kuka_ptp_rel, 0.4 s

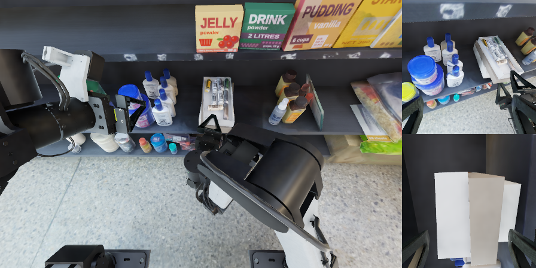R joints 49 127 36 87 62 94, 367 -38 78, 97 -23 -4, -3 2 -100, 89. L joints 1 56 52 -30 23 2, 312 168 256, 77 -37 -52, -33 -93 18, 98. Camera 55 -3 541, 53 0 -85, 0 -100 0

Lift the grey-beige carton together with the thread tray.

R: PTP_REL {A1 -3.64, A2 1.53, A3 3.77, A4 -1.45, A5 -3.68, A6 -0.61}
R: GRIP(83.4)
L: PTP_REL {A1 0.00, A2 0.06, A3 0.32, A4 -0.36, A5 -0.19, A6 0.10}
